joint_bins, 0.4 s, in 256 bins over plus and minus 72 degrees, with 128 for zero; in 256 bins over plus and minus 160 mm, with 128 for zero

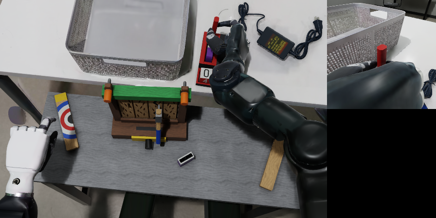R joints -79 -10 100 47 101 10 -56, 681 -35 94, 74 62 -27, 64 -77 1, 14, tips -29 90 166, -31 131 175, -32 98 117, -51 101 113, -69 103 108. L joints 8 31 -5 -21 58 11 6, 391 324 78, 74 -11 -67, 67 3 74, 27, tips -12 97 168, -14 143 178, 0 104 118, 20 108 119, 38 109 119. Camera 150 50 875, 36 3 -93, 8 -100 0

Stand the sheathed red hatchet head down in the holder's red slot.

128 129 129 130 128 128 129 0 128 128 128 128 128 128 128 128 128 128 128 128 128 128 128 128 128 128 128 128 128 128 86 128 128 128 128 128 128 128 128 128 128 128 128 128 128 128
